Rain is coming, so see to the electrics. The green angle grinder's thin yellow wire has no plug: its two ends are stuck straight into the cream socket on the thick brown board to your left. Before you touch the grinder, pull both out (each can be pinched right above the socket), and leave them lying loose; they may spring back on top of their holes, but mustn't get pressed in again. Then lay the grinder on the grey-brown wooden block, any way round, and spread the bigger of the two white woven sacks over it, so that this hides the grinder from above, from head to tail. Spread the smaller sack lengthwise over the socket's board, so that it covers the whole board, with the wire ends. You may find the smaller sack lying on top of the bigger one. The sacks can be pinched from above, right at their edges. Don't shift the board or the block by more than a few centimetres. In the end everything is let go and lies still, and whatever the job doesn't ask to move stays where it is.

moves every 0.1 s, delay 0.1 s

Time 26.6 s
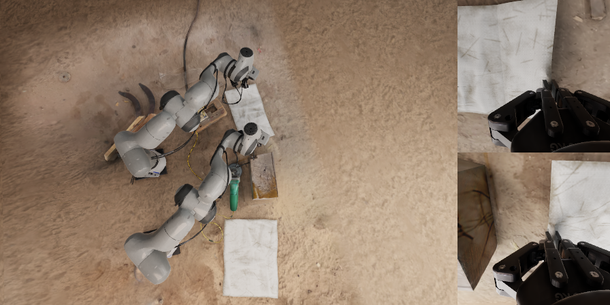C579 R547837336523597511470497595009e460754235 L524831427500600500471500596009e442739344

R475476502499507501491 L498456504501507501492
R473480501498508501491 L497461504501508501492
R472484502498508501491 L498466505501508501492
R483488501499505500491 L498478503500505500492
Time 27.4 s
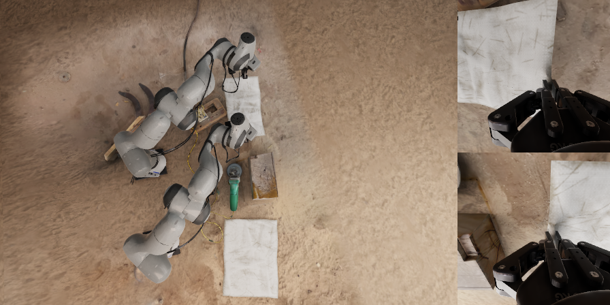C579 R526825338521598503491498600009e453735235 L523805429500600503492497600009e438730343

R480493500499506501491 L497483500500506500492
R475497501500509502491 L498483498501509500492
R463494504499510502491 L496474497502510500492
R475493503499506501491 L495481498501506500492
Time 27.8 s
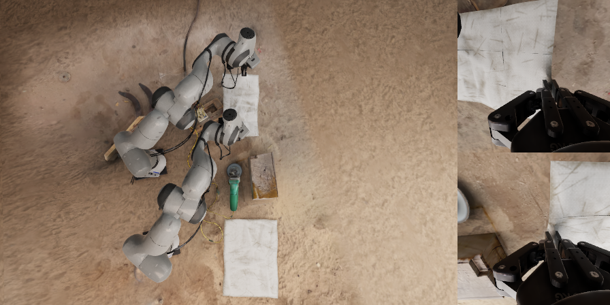C579 R515823340519598500503500600009e449730236 L522796429500600504504496600009e437726342

R479495501499506501491 L496486496500506500492
R474498501499509502491 L496486495501509500492
R462495504499510502491 L494478494502510500492
R475493503499506501491 L494483495501506500492
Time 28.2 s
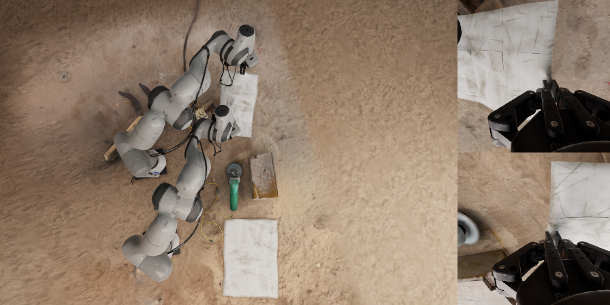C579 R503822341516599496515501599009e445727237 L521789427501600505515495599009e435720340

R480496500499507501491 L494489495500506500492
R474498501500509502491 L494490493501509499492
R462496505499510502491 L491482490501511499492
R475495502499506501491 L492486493501507500492
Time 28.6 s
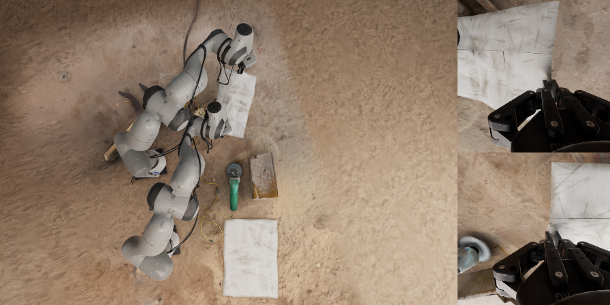C579 R491821342513599494526502596009e441724238 L519784424502600506527494596009e432714337

R480497501499506502491 L493492494501506500492
R474499502500509502491 L493495492501508500492
R462497504500510502491 L490489488502510499492
R474496503500507501491 L491489492501507500492
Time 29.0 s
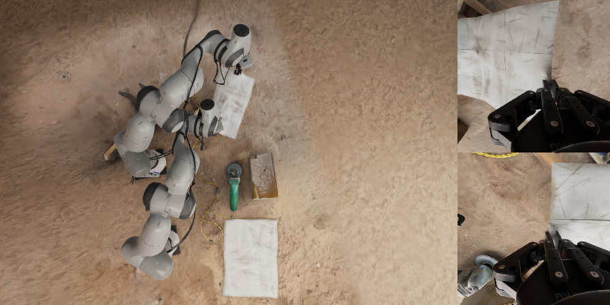C579 R479820344509599492537504593009e437722239 L516780421503600507538493592009e428707333

R479497501500507502491 L491495493501506499492
R475500502500509502491 L491497491501509499492
R462499504499510502491 L487493487501510499492
R475497502499506501491 L490493491501506500492
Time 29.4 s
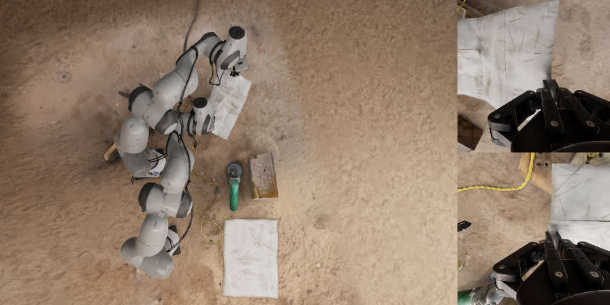C579 R468820345505599491548505587009e434721240 L512778416505600507549491587009e423700329

R480497501500506501491 L491496492501506500492
R475499502501509502491 L490498489501509499492
R461500504500510502491 L485494485501510499492
R475499502500507501491 L487494491501506499492
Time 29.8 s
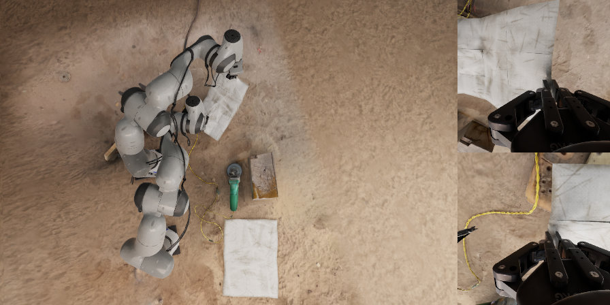C579 R456820347502600491558506581009e430720240 L508777411506600507559490580009e418695325

R480499501500507502491 L489498490501506499492
R475500502501509502491 L488500487501509499492
R462500504501510502491e484495502 L482496483502510499492
R474499502500506501491 L486494490501506499492
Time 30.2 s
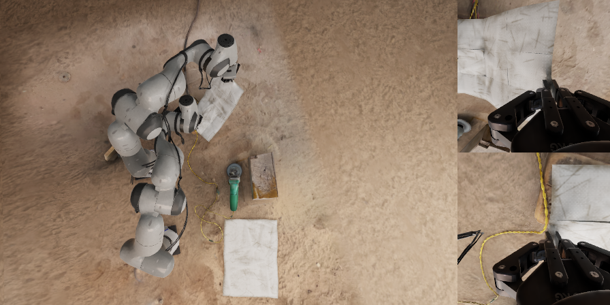C579 R444821348498600491567508574009e427719241 L503776405508599507568489573009e412690320

R479500502500506501491 L487499489501506499492
R475502503500509502491 L486502486501509499492
R462503505501510502491 L480500481501510499492
R475502503501506501491 L484496489501506499492
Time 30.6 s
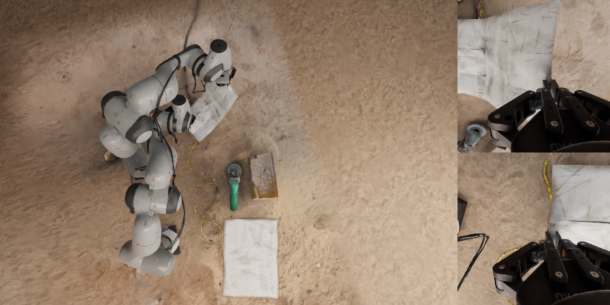C579 R433822349495600492575509565009e422718242 L497776399510599507576488564009e405685316

R480505502501506501491 L486504490501506499492
R477509502501509502491 L484513486501508499492
R475509502500506501491 L484510487501506499492
R485512501500503500491 L488509493501503499492
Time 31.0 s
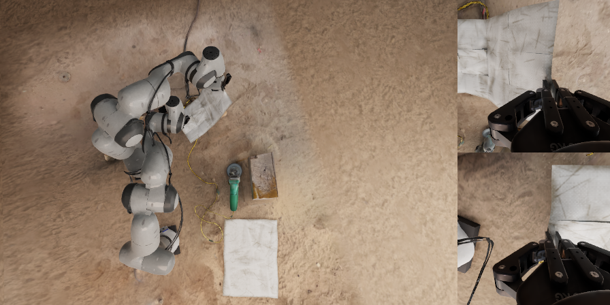C579 R422825351492600494581510557009e420718242 L491779393512599507582487556009e398682312

R498512501 L492514497
R497515501501502501491 L493519497500501499492
R494511501 L494513499
R496507501 L495507500
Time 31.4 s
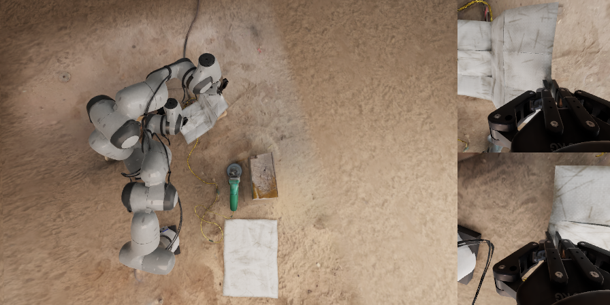C579 R419831351491599495583510555009e418720244 L487785390512599507583486554009e395682311

R498505501 L496506500500501500492
R498506501 L497506500
R498506501 L498505500
R498505501500501500491 L498505500
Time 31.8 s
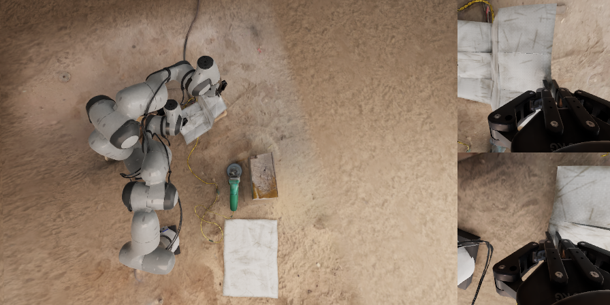C579 R418833351491599495583510555009e418721244 L486789389512599507583486553009e395682311

R499505501 L498506500
R499505501 L498506501
R499503501 L499503502
L500500503
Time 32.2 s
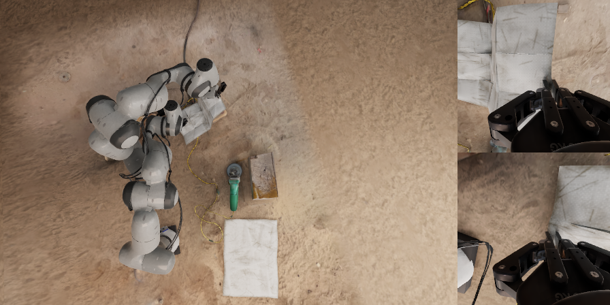C579 R418836351491599495583510554009e418722245 L485791388512599507583486553009e395682311

L500499503
L500499503
hold
hold
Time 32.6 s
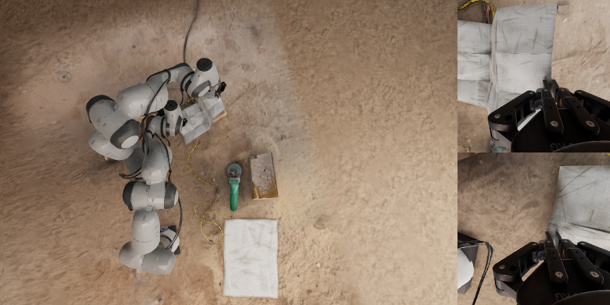C579 R418836351491599495583510554009e418722245 L485791389513599507583486553009e395682311

hold
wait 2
R500499500500501500540 L500499500
R500499500500501500540
R500500499500500500540
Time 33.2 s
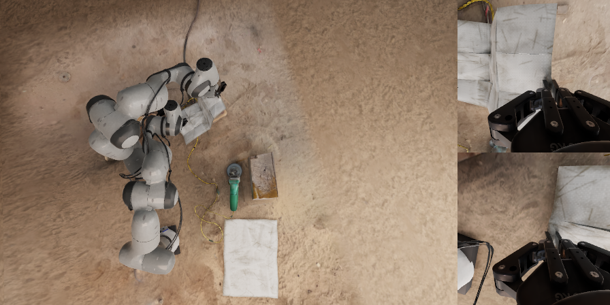C579 R418836351491599495584510553014e418722245 L485791389513599507583486553009e395682311

R500499500500499500540
R500486500500501500540
R500472500500504499540
R504464492500505499540
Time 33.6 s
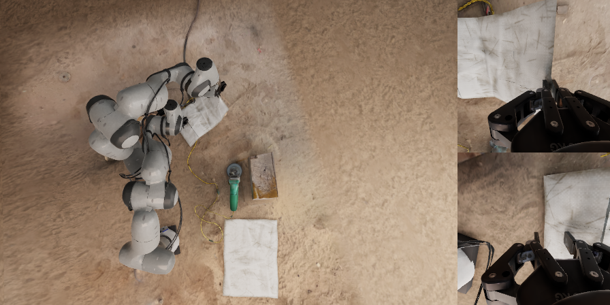C579 R418833352491600495585510552049e418720244 L485791389513599507583486553009e395682311

R508467486500505499533
R508481487500504500524
R512490483500504500515 L502503501
R517495476500505500507 L505507502500501501492
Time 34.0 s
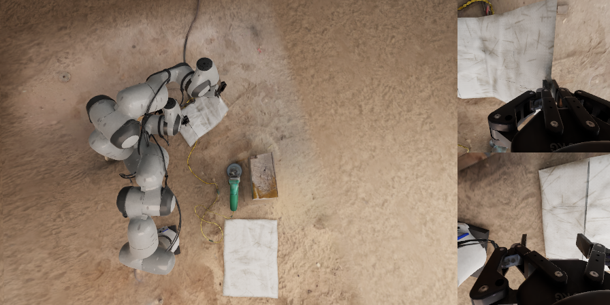C579 R421821347493600496588509547084e418711238 L485791389512599507583486553009e396682311

R522493470501505500500 L507511504499501502492
R512493482e495483486 L506507503
R510496483500502500500e493486488 L504506503
R513497480500503499500 L504506503499500501492
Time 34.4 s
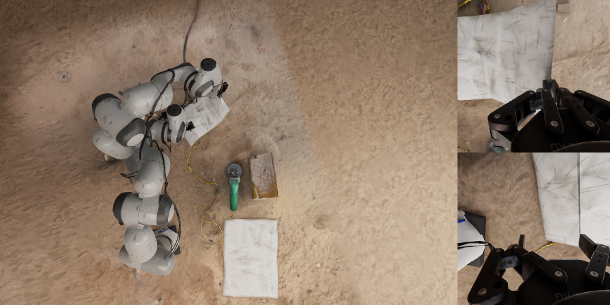C579 R428819338493600496591508541087e419703231 L487794390511599506584488553009e400683313

R523493470501505499500 L506511504
R515493480501503500500 L506508503
R510496482501502500500 L505506502499500501492
R513497480500504500500 L505507503
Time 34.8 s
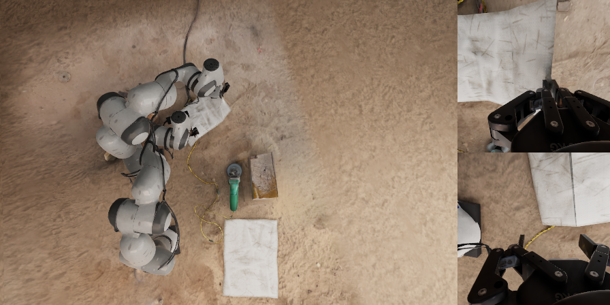C579 R435816329494600497593507537087e418698225 L489798391509599505584490553009e403685315

R523494470501505500500 L507511505499500502492
R513493482 L505508503
R510496484501502500500 L505505503
R514498480500504499500 L505506503499500501492
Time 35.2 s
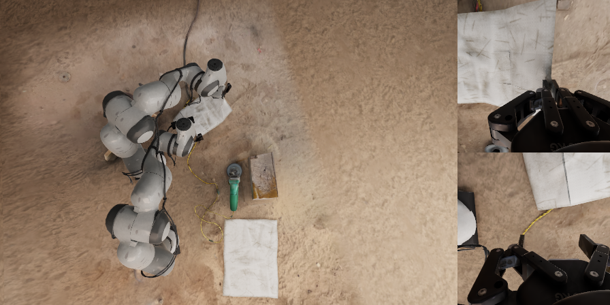C579 R442814321494600497594507532087e419694219 L491801392507600504584492553009e407686317

R525495470500505499500 L506511504499500502492
R514495481 L505508503
R511497485501502500500 L505506502499500501492
R516499481501504499500 L504507503499500502492
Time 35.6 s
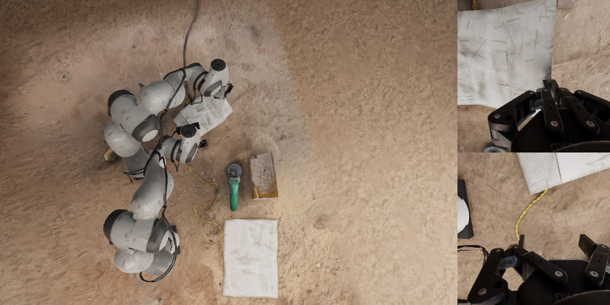C579 R450813312495600497596506527087e419690214 L493804393505600503584494553009e410688319

R526497471501505499500 L506511504
R514496482 L505508504
R511498485500502500500 L504506503499500501492
R517500482500503500500 L504508503
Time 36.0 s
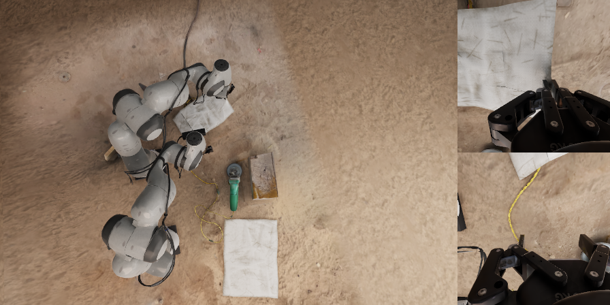C579 R457812304496600498597505522087e420688209 L495808394503600502585496553009e414691321

R527499472500505499500 L506512504498500502492
R516498483 L504508502
R511499486501502499500 L503506503
R518500482501503500500 L503508503
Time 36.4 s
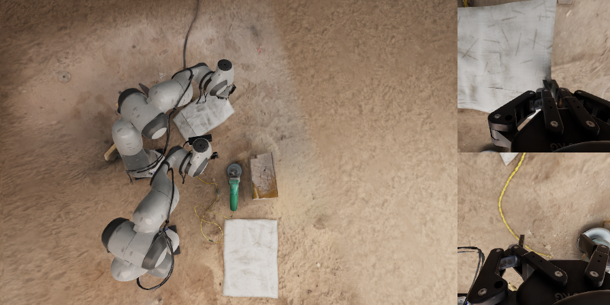C579 R465811296496600498598504517087e420686205 L496811395501600500584499554009e417693323

R528499472501504499500 L505513503499500501492
R516499483 L505509503
R511500486500502500500 L504506503
R517500481500504500500 L503507502
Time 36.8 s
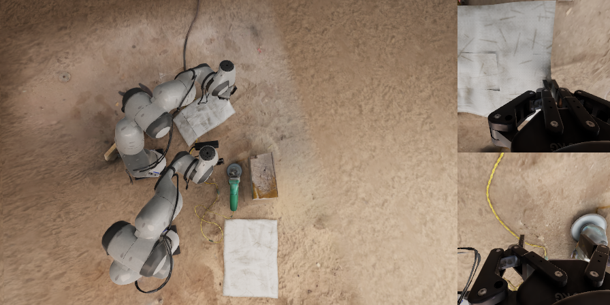C579 R473811288497600499599503513087e421685202 L498815396500600499585500553009e420696325

R529499472500505499500 L504513502
R515498484 L504509502
R511500487500502499500 L503507503
R518500482500504499500 L502508503
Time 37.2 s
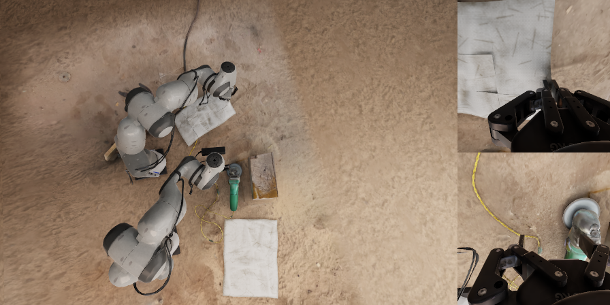C579 R481811280498600499600502507087e422684199 L499819396500600499584501554009e422698326

R529500472501505499500 L503513503
R516498483 L504510502
R511500487501502500500 L503507502
R516502483500504500500 L502508502
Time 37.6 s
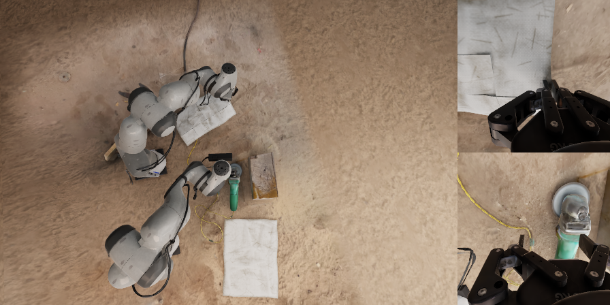C579 R490811272499600500600501502087e423684197 L500822397500600499584501554009e424700327

R527504473500505499500 L502514503
R516503484 L503510502
R511506489 L503507502
R514508488 L502506502
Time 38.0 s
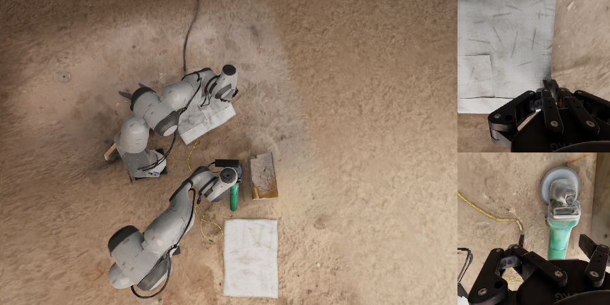C579 R497812265499600500600501497087e425684196 L501826397500600499584501554009e425702328

R520510482 L502510502
R515507487501501500500 L502509502
R507504494 L502505502
R506504495 L501504502
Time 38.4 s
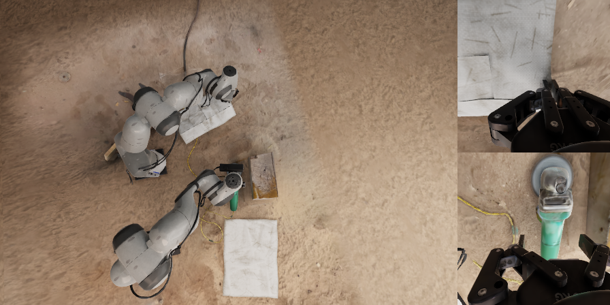C579 R504815259500600500600500496087e427685196 L501829398500600499584501554009e427703329

R506506494 L502506502
R506506495 L502507501
R505505496 L502505501
R504504496 L501504501
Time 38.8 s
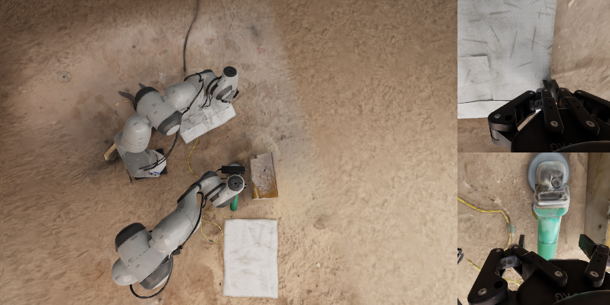C579 R506817256500600500600500496087e428685197 L502831398500600499584501554009e428704330

R504504497 L501504502
R505504496 L501505502
R503503498 L501503502
R502501500
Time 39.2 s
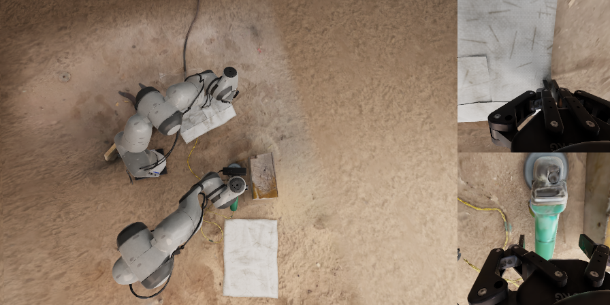C579 R508818255500600500600500496087e429686197 L502833398500600499584501554009e428705330

hold
hold
hold
hold
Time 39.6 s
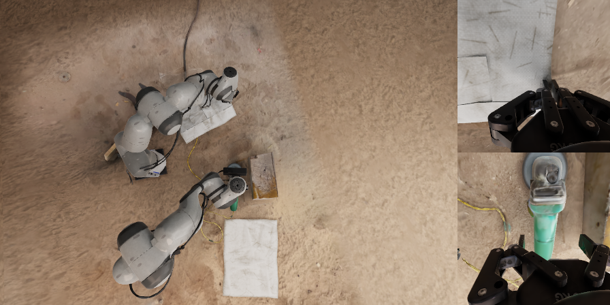C579 R508818255500600500600500496087e429686197 L502833398500600499584501554009e428705330

hold
hold
hold
R500508500 L500500500500500500530
R499516500 L500500500500500500530
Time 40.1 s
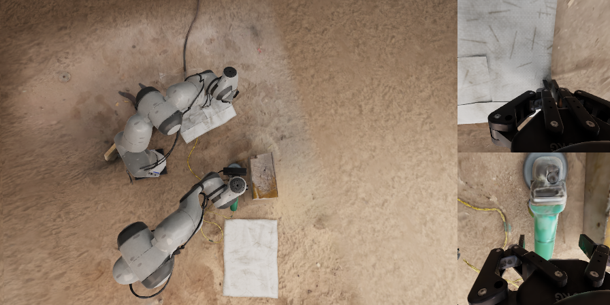C579 R508818255500600500600500496087e430686198 L502833398500600499584500554009e428705331

R499527500 L500500500500500500529
R499530500500499500500 L500500500500500500519
R499528500 L500491500500500500510
R500525500 L500482500
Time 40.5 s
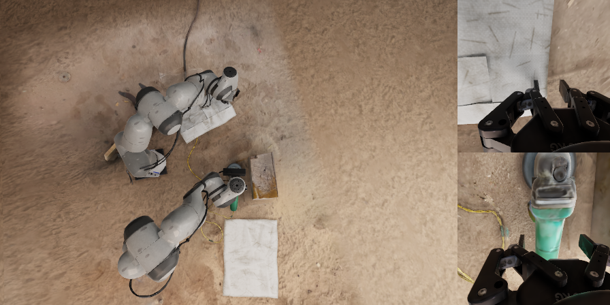C579 R507829255499600500600501497087e433689203 L502833399500600499584500554038e428705330

R500513500 L499484499
R500510500 L498485499
R500508501 L498488499
R500512500 L498484499
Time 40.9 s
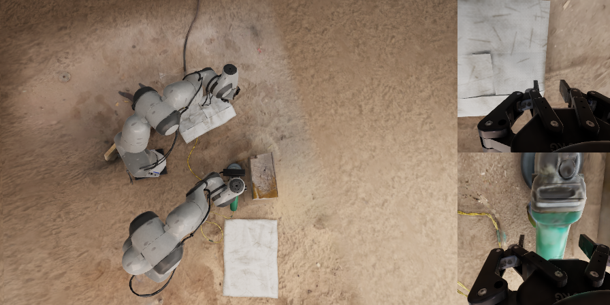C579 R507835255499600500600501497087e436692206 L502827399501600499585500553039e426703329

R501511500 L498485499
R501506500 L498492500
R500504501 L498494500
R500505500 L498492500
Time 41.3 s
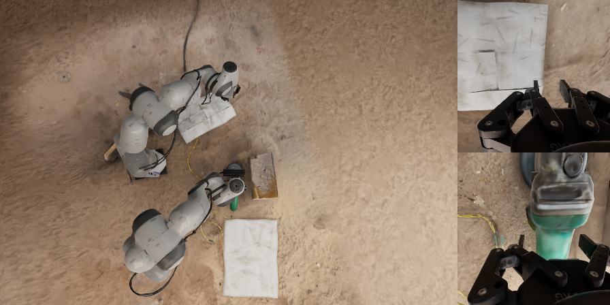C579 R507839255499600500600501497087e438694208 L502822399501600499585500553039e424701328

R500507500 L498490499
R501506500 L498491499
R501506501 L498492499
R500503501 L498495500
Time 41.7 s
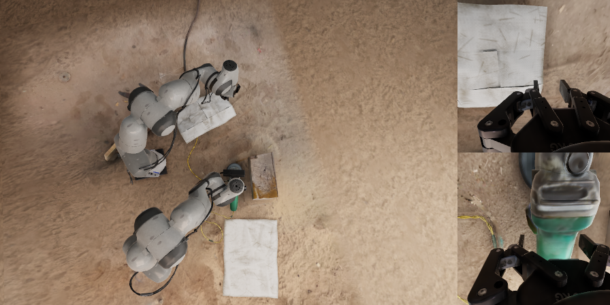C579 R507842255499600500600501497087e439695209 L502819399501600499585500553039e423700328

L498497500
hold
hold
hold
hold
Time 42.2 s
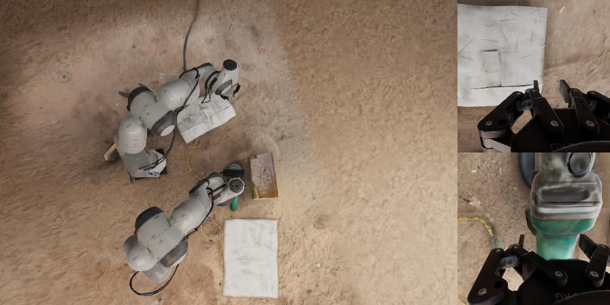C579 R507842255499600500600501497087e439695210 L502818399500600499585500553039e423699327

hold
hold
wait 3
R500500499500499500460
R500500499500499500460
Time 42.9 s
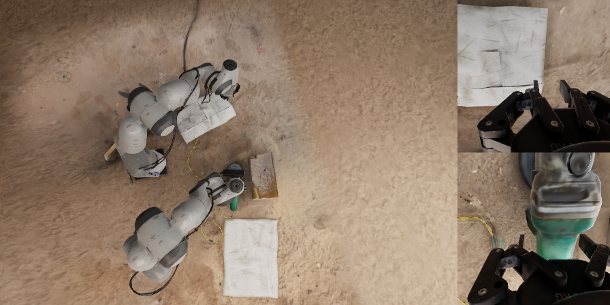C579 R507842255499600500600501498086e439695209 L502818399500600499584500554039e423699327

R500500500500500500460
R500500501500500500460
R499500500500500500460
R499500500500500500460
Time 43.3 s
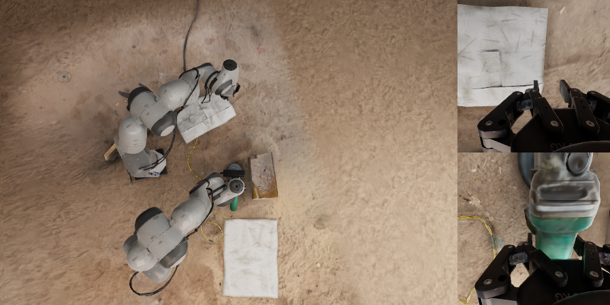C579 R508842255500600500600500498065e439695209 L502818399500600499584500554039e423699327

R499487500500500500460
R499474500500500500460
R500453501
R505440502
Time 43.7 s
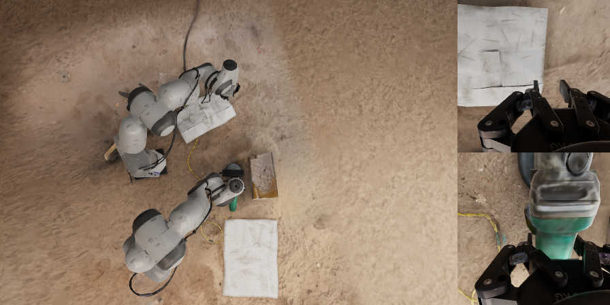C579 R506837255499600499600501498065e437692207 L502818399500600499584500554039e423699327

R505438500
R504442500
R518450506500499499490
R530455511500498499490
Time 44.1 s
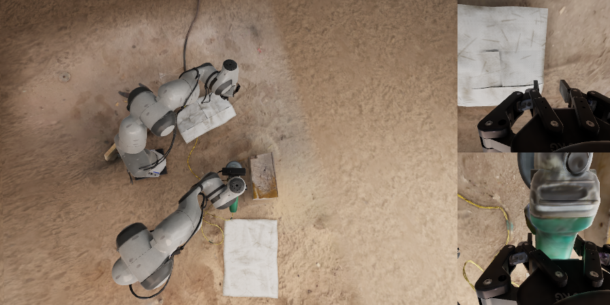C579 R507815255499600500600501498065e429686197 L502818399500600499584500554039e423699327

R541475513500497499490
R540490513
R537498513501498500490
R537494514501497500490
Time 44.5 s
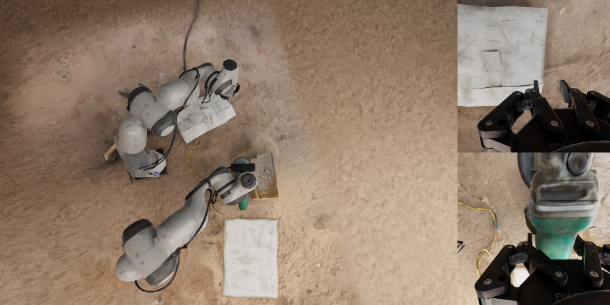C579 R520809259499600499600501502065e433688200 L502818399500600499584500554039e423699327

R538490514501497500490
R538491514501497499490
R537494514501497499490
R537493514501497500490
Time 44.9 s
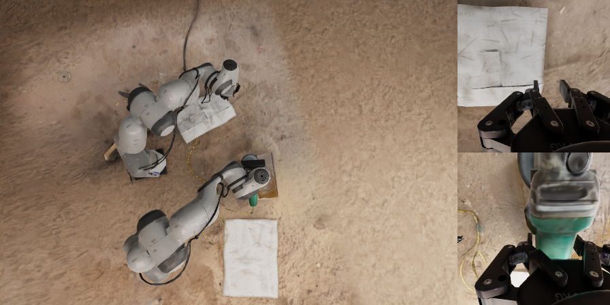C579 R534809264499600499600501506065e442695207 L502818399500600499584500554039e423699327

R537492513
R536494513501498499490
R530497511500497499490
R521497509
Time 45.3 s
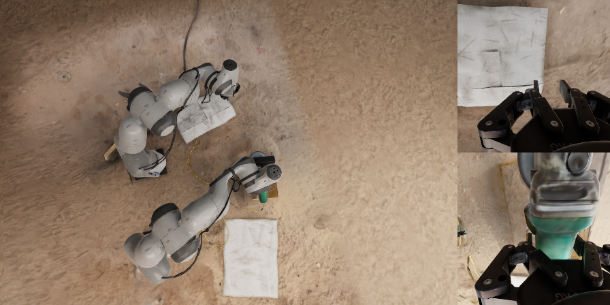C579 R547810269499600499599501510065e450704212 L502818399500600499584500554039e423699327

R514500506
R509502503
R506504501
R507499502
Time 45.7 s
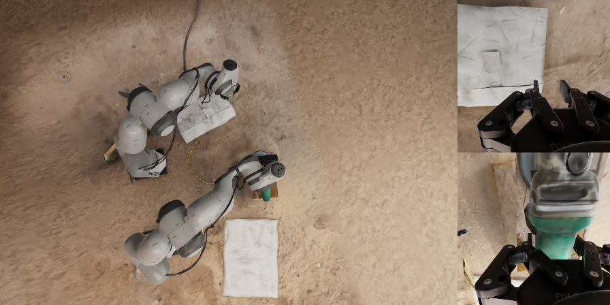C579 R551814270498600499599502511065e454709215 L502818399500600499584500554039e423699327

R506496502
R505496502
R504499501
R505500501
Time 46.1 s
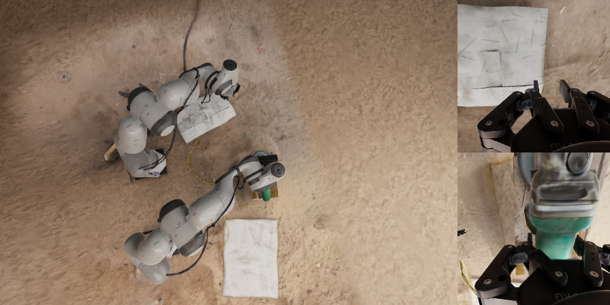C579 R551817270499600499599502511065e455710215 L502818399500600499584500554039e423699327

R505501501
R505503502
R505502502
R504501503
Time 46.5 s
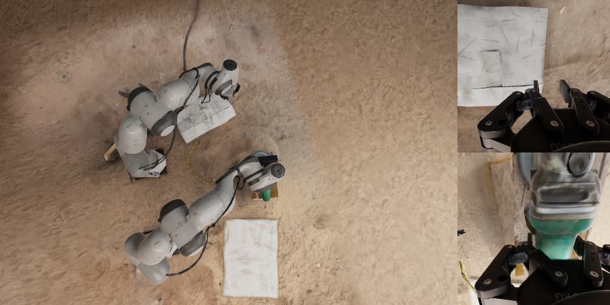C579 R551817270498600499599502511065e455710215 L502818399500600499584500554039e423699327

R504501503
R504501503
R504501503
R504501503
R504501503
R504501503
R504501503501500499523
R504501503501500499523
